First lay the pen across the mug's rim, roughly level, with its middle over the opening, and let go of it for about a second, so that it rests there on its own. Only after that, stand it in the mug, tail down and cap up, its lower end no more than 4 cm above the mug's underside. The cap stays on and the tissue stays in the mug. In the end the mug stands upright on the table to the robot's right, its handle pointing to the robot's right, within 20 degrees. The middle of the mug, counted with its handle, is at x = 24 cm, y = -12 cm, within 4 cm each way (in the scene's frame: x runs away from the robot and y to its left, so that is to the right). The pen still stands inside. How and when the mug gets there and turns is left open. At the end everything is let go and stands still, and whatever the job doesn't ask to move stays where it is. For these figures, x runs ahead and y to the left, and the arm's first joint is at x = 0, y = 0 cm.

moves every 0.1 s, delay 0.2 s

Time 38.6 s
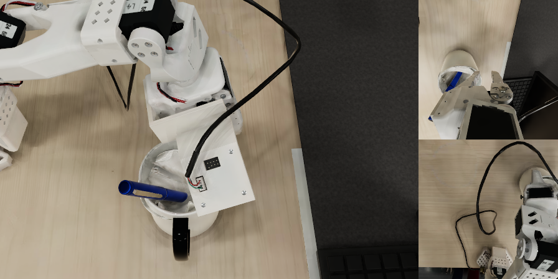C563 R502604308529595495406528481019

R499496507500496499500
R498496505500497499500
R498496505500497499500
R498496506500496499500
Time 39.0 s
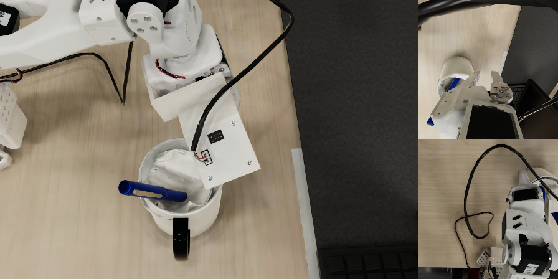C563 R502604312530595497407528475019

R499495506500496499500
R498496507500496500500
R498496506500497499500
R499496503
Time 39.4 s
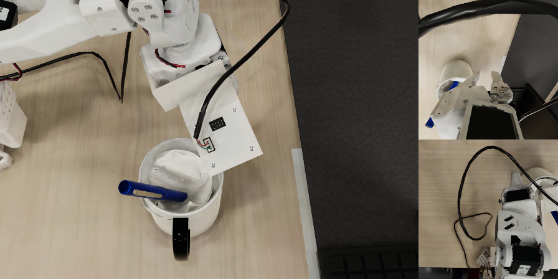C563 R502603315529596498408528471019

R500496500
R500497499
R500497498
R499497498
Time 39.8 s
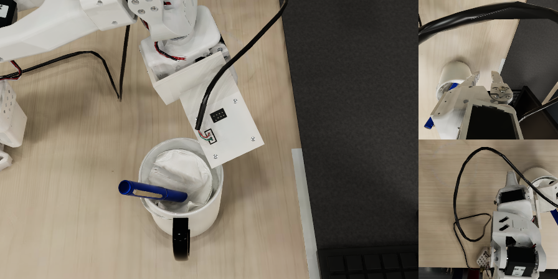C563 R501603316530595498409528470019

R499498498
R499497499
R500497498
R500497498
R500496499
R500497499
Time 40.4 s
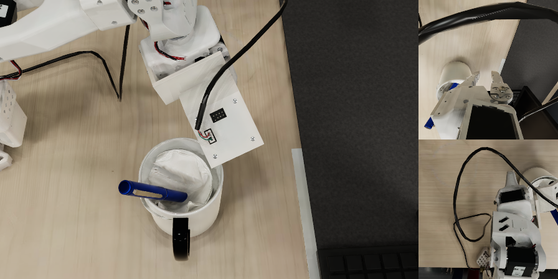C563 R501603316530595498409528470019

R500497499
R499497498
R500496498
R500496498
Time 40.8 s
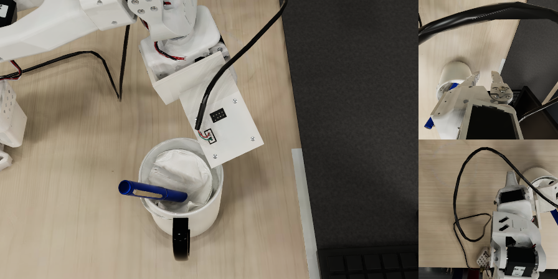C563 R501603316530595498409528470019

R499497499
R500497499
R500497498
R499496498
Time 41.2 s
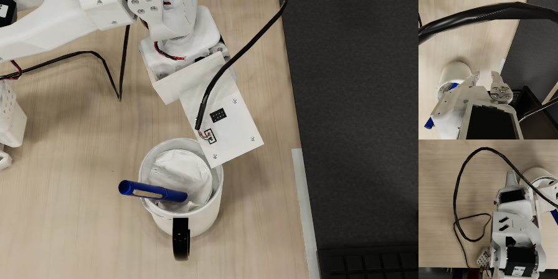C563 R501603316530595498409528470019

R499497498
R500497498
R500497499
R499498498
R499497498
done
